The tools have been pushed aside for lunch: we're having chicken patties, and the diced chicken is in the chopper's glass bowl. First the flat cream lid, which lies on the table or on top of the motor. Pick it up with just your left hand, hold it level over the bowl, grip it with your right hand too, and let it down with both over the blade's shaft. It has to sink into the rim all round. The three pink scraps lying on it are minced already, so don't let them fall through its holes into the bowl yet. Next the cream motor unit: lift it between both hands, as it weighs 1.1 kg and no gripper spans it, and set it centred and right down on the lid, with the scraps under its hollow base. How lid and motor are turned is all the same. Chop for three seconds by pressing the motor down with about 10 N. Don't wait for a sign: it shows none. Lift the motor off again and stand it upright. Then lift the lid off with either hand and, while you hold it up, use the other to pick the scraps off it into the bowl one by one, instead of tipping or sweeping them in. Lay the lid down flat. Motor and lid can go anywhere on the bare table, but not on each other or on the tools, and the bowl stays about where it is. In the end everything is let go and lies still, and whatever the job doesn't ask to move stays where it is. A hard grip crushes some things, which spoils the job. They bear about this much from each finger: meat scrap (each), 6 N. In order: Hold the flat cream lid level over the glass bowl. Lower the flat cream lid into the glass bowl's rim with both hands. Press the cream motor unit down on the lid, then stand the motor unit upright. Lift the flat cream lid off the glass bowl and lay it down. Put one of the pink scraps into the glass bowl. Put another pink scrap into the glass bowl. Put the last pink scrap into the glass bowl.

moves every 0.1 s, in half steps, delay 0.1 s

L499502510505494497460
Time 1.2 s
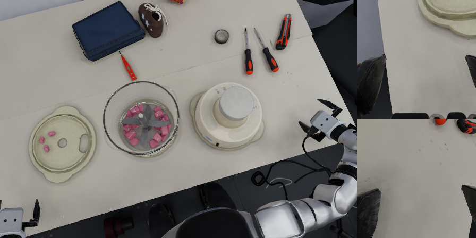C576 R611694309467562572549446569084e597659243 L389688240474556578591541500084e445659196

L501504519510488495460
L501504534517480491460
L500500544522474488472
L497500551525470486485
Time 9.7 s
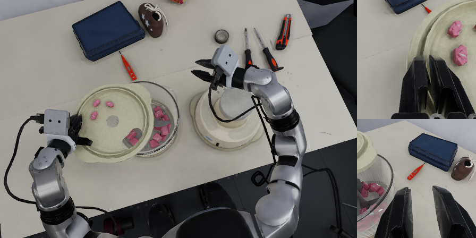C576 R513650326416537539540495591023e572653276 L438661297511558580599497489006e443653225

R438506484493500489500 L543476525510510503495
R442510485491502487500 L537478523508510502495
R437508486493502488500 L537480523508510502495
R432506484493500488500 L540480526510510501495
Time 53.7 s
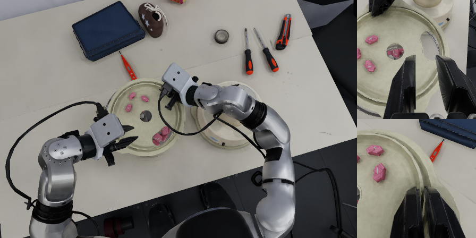C576 R494663317428559537546501589007e561646281 L478646282569563534547496412020e442635226

R503472470506456508495 L546516507493508510500
R504470472508458509495 L545516509492506512500
R505470470508458509495 L543514509494506515500
R503470470508456509495 L541516508494506515500
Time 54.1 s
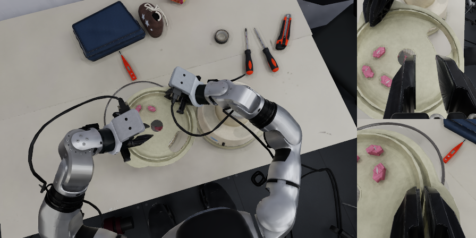C576 R496663312421559518524502597007e566643280 L487648283568568528542495409020e445635233

R506472473508456507495 L538516507495506515500
R507474475508458507495 L537514509497506516500
R505476485507472506495 L523510507499502512500
R505474485507472506495 L519510506499502510500
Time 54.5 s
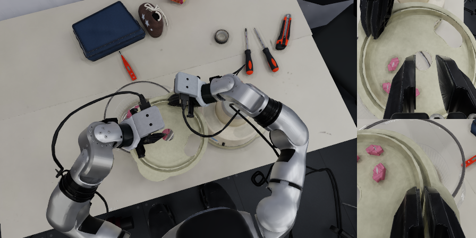C576 R498662307418558499500502600007e568642279 L495650284564574523538496407020e448633239

R507474483506468508495 L519508506499502510500
R504474487507474506495 L519506506502502509500
R505476489507478506495 L515506506502502509500
R503476488507478506495 L515506506502502509500
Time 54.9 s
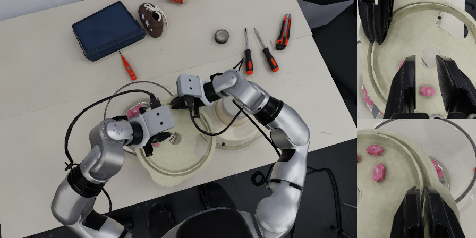C576 R500662304419557486485503599007e568641279 L498651285561577522537497407020e451632242

R504476487507478506495 L517504505502502509500
R505478491507480506495 L513504506500502508500
R504478487507478506495 L511504505500500506500
R504476487507476506495 L508504507500500506500
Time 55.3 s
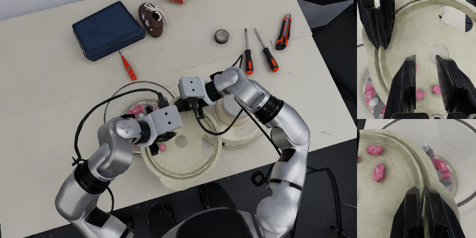C576 R501662302421557477474503597007e568641279 L501651285558579520535499406020e453632244

R501476490507482506495 L505502504
R497478495507490506495 L501500504
R494480498507494506495 L499500504
R494480498507494506495 L501500504
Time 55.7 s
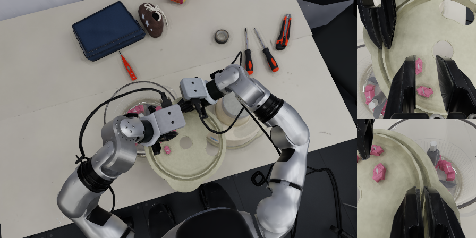C576 R502662301423557472468503595007e568641280 L502652285557580520535499406020e454631245

R496480499507496506495 L501498504
R494480498505496506495
R496482499503498505495
R498486501
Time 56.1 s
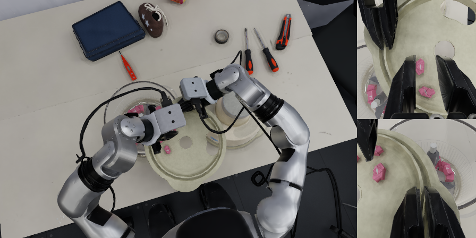C576 R502661301422556472467501594007e568640280 L502652286556580521535500406020e454631245

R498492499
R498494499
R499496498
hold
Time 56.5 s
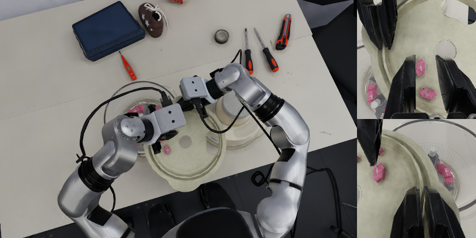C576 R502659301422556472466500594007e568640280 L502652286556580521535500406020e454631245

hold
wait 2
L498508499503504503500
L496514501506508508500
L496524501509512511500
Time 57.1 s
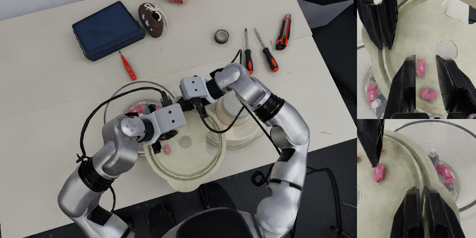C576 R502659301422555472466500594007e568640280 L502652286555581521534501406020e454631245

L493530502510514515500
L494532500511512514500
L494532500509510511500
L496528501505506506500
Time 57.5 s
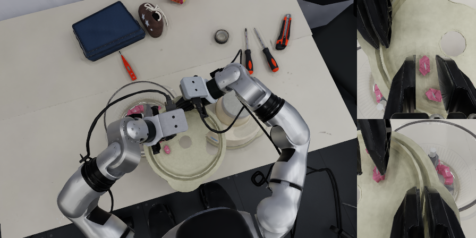C576 R502659301422555472466500594007e568640280 L501657286551584521527508404020e453632245

L498520501503504503500
L498512499
L498506499
hold
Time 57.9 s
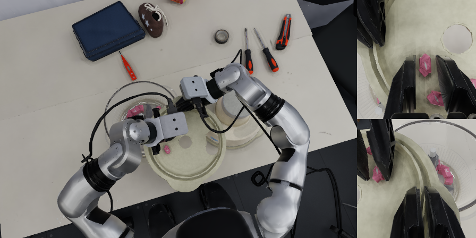C576 R502659301422555472466500594007e568640280 L501660286550584522524510404020e453634245

hold
L498502499500500500490
L498502499500500500490
L500500500500500500495
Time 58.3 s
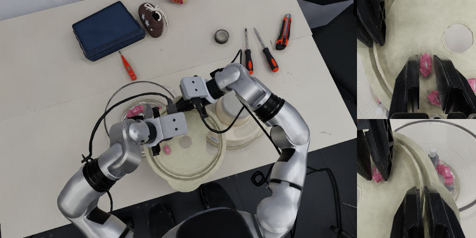C576 R502659301422555472466500594007e568640280 L501660286549584522524511404014e452634245

L500500500
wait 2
L501488498
L501478498
L494466498498496501500
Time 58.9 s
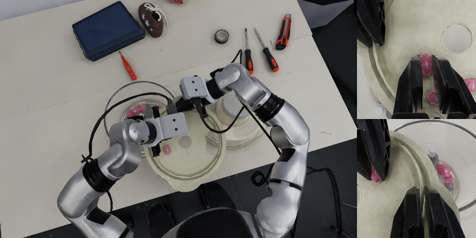C576 R502659301421555472466500594007e568640280 L501659286549584522524511403012e453633245

L487464502495492503500
L474474503491482508500
L463486504486474511500
L447496503483468514500
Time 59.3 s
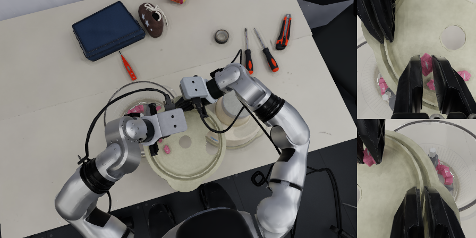C576 R502659301421555472466500594007e568640280 L498654286545586522529509405012e454629244

L436502504481466515500
L424508505481464515500
L417510505483464516500
L443508504488476511500
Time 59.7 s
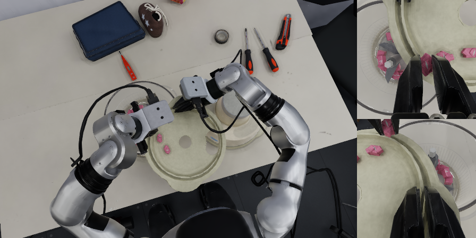C576 R502659301421555472466500594007e568640280 L487653287533592521546504411012e454624242

L449522504489480509500
L444538504489480509500
L451534504491482508500e495498490
L453544505491482508500e493502494
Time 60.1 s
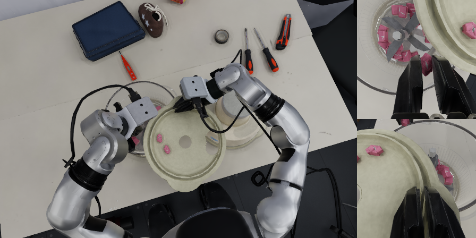C576 R502659301421555472466500594007e568640280 L477658288524595519557502418012e453624241

L458554502490484505500
L458560502490484505500
L463560504494486507500
L472560504496488505500
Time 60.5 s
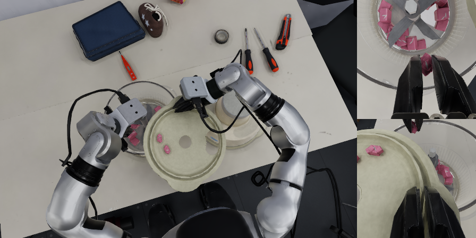C576 R502659301421555472466500594007e568640280 L469668288518597515565500424012e451627240

L480548504497490503500
L494536507
L502530509
L507528506
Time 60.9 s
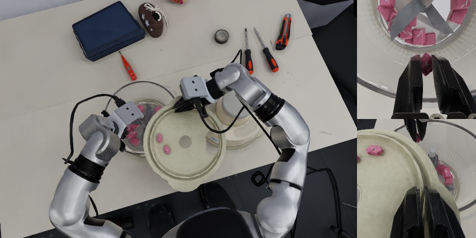C576 R502659301421555472466500594007e568640280 L465677289514598514569501427012e450631241

L508522507
L507514506
L507512504
L507510504
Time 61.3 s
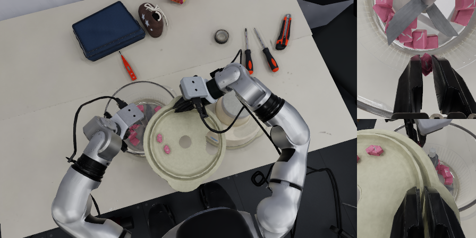C576 R502659301421555472466500594007e568640280 L465682289514598514569501428012e450634242

L507512504
L509512505
L507512504
L507506504
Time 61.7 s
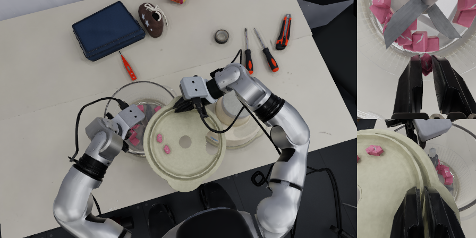C576 R502659301421555472466500594007e568640280 L466685289514598514569501427012e450636242

L505500504
L505498504
L505498504
L506498502
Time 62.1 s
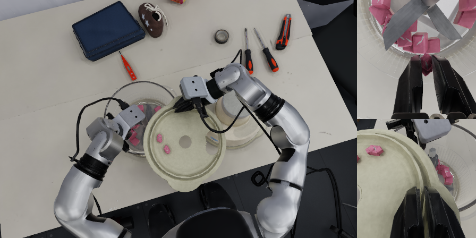C576 R502659301421555472466500594007e568640280 L466685290514598514569501427012e450637242

L506498502
L504498501
hold
hold
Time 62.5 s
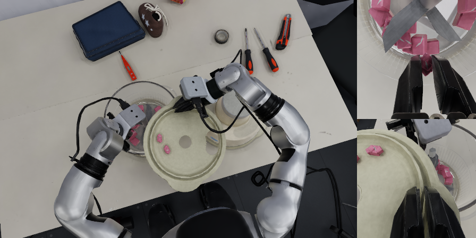C576 R502659301421555472466500594007e568640280 L466685290515598515569501427012e450637242

hold
L500500500500500500510
L500500500500500500510
L500500500500500500505
hold
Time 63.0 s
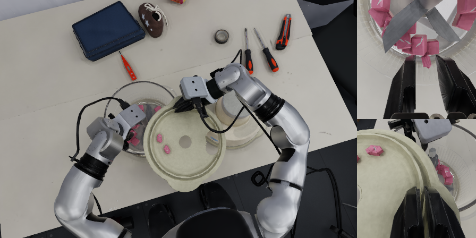C576 R502659301421555472466500594007e568640280 L467685290515598515569501427021e450637242

hold
hold
R505500510500506500495 L498480499
R513500519498512499495 L497462497
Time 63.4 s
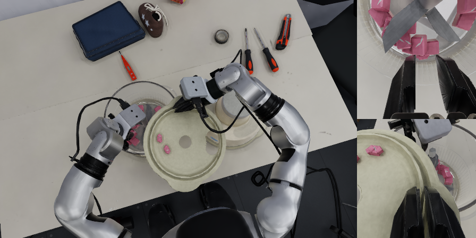C576 R502659301421555472467500594007e568640280 L467685290515598515569501427021e450636242

R523498530496520499495 L498440499502500501500
R529500536492526498495 L498432501502498501500
R522502525494520498495 L496454501
R522502525494520498495 L501462517506496500500
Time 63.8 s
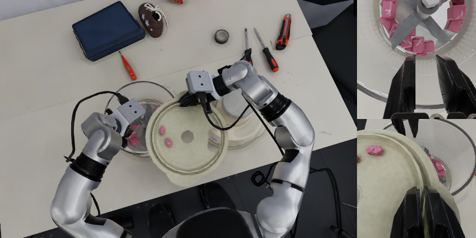C576 R505658305419556480477501597007e570639279 L468674291516597517568501427021e451631242

R525502528494522498495 L515458534513496500500
R522502525494520498495 L516458536515496500500
R522502525494520498495 L521460542518496497500
R523502528494520498495 L527460550520494496500
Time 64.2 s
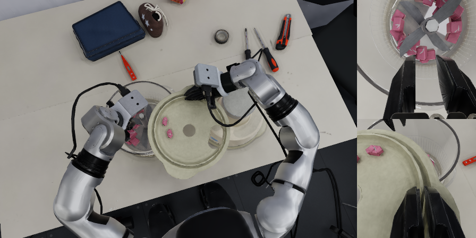C576 R509658309418557489488503599007e572639278 L471667295517596523569505428021e454628244

R524504530494522498495 L532456555522494496500
R524504530492522500495 L536456554523492494500
R526502531492522500495 L540456554521492492500
R524502530494522498495 L540458549519494491500
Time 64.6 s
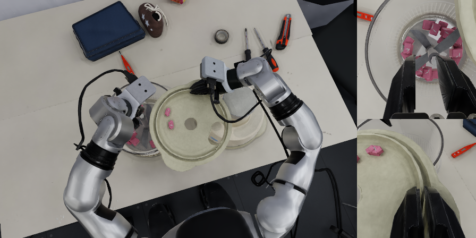C576 R513658314418557497500506600007e573638277 L478661304520592535571511430021e459627249

R526502531494522498495 L545460545516492488500
R526502531494524498495 L552464542515490486500
R525500528494522498495 L551466538513490485500
R523500528496520499495 L548474529509490484500
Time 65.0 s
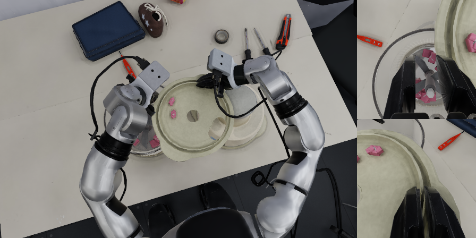C576 R518658319419558506514509599007e574637277 L488655312526586544574511434021e467626253

R522498525496518499495 L546482522504492487500
R520498523496516499495 L543486517501492488500
R517498520496514499495 L535488515503494490500
R513500514498510499495 L520492510502494494500
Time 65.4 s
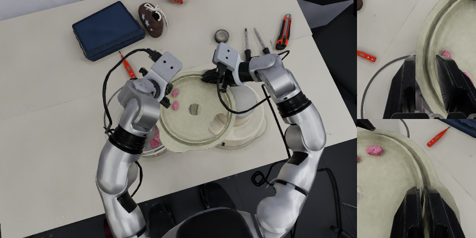C576 R521658323420559513524511597007e575637277 L497652316531583547578506438021e474626256

R509500511498508499495 L517494507501496496500
R508500509498508499495 L517496505501498496500
R509500511498508499495 L517496505501498496500
R508500509500506500495 L515496505
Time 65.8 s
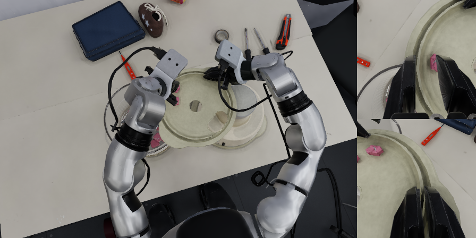C576 R523658325421560516528512595007e575636277 L501652317533581548580503439021e477626257

R508500509500506500495 L513496504501498498500
R506500508 L514496502
R508502507498506499495 L514496502501498498500
R507502506 L508496502
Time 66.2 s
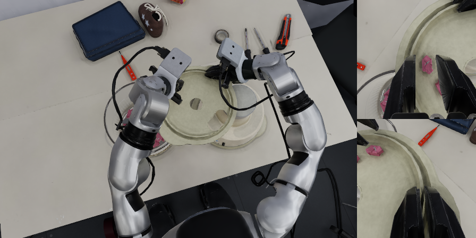C576 R524658326422559519531512594007e575636277 L503652318535580548580500440021e479626258

R503502503 L501496502
L499496502
L502494501
L500494500
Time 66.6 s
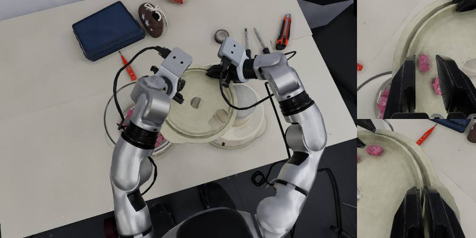C576 R525658326422560519533512594007e575636277 L504652318536580548581499441021e480626258

L500496500
hold
hold
hold
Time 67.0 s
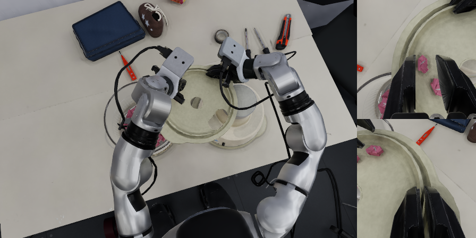C576 R525658326422560519533512594007e575636277 L504651318535580548581500441021e480626258

hold
hold
hold
L499506502
L500514500500498500500
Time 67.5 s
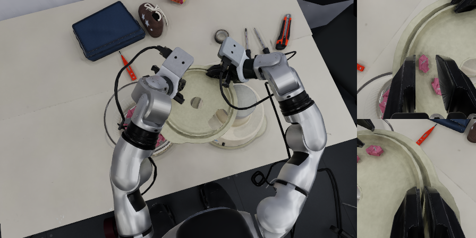C576 R525658326422560520533512594007e575636277 L504651318535580548581501441021e480626258

L502524501500496500500
L505532497499496498500
L506526500501496498500
L507522498
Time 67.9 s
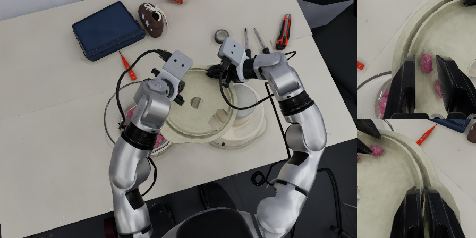C576 R525658326422560520533512594007e575636277 L504656318532581549582502443021e478629258

L504510499
L507506498
hold
L504502499
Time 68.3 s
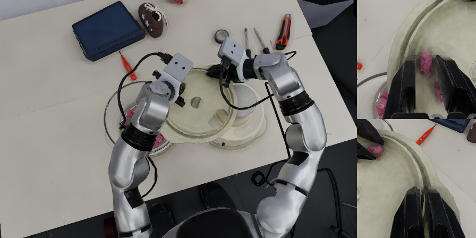C576 R525658326422560520533512594007e575636277 L504657318532580550583503444021e477631259

L504502499499500498490
L502502499499500498490
L502504499499500498494
hold
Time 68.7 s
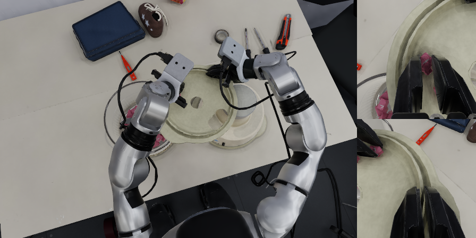C576 R525658326422560520533512594007e575636277 L504657318533580550583502444012e477631259

hold
hold
L501488498
L501476498
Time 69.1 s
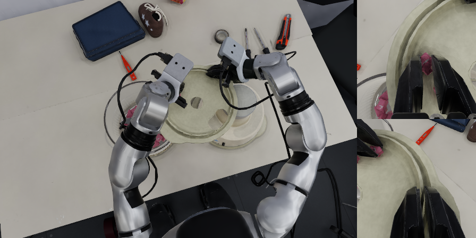C576 R525658326422560520533512594007e575636277 L504657318533580550583501444012e477631259

L483466495502500507500
L464466494503500511500
L441482482503502518500
L426498476502504521500
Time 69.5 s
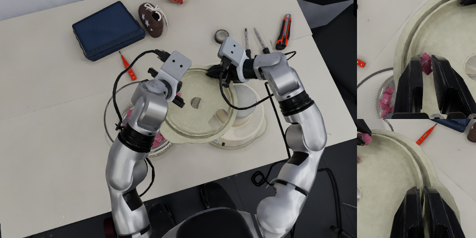C576 R525658326422560519533512594007e575636277 L501652317531581550582503443012e476628257

L431506473500506521500
L441520468492510519500
L442530462487510517500
L437536459484510518500
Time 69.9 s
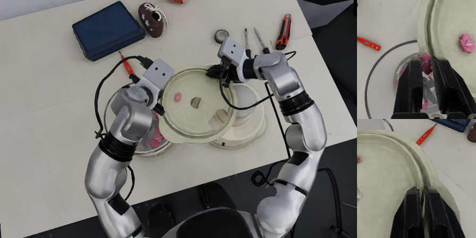C576 R525658326422560519533512594007e575636277 L489654311524585547579510440012e467627254

L460526474490506512500e473490479
L463528470488506511500
L462534460481508507500
L450536452481510509500
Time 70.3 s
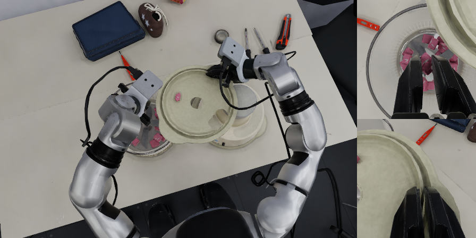C576 R525658326422560519533512594007e575636277 L481660305519590538576511436012e460626249

L450538450479510508500
L453538448479510508500
L452540450479510508500
L457546456483508508500
